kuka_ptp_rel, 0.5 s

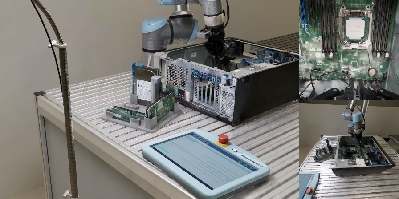R joints 68 -107 140 -117 -76 -113, 333 78 110, 0 26 -97, -100 -1 0, 10. Camera 1391 -1158 567, -72 59 -37, 63 78 0

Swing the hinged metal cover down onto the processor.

PTP_REL {A1 -3.19, A2 0.83, A3 0.53, A4 -0.57, A5 -0.32, A6 -3.27}
GRIP(9.9)
